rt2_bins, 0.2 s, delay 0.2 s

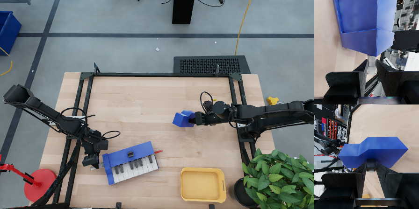R 31 -162 113, 8 80 -59, 26 -59 -77, 22. L -180 308 50, -73 -24 -63, -60 -20 77, 20. Camera -293 -2 1013, 42 2 -91, 1 -100 -2

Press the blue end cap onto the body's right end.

0 121 132 125 127 114 144 221 128 128 128 128 128 128 233
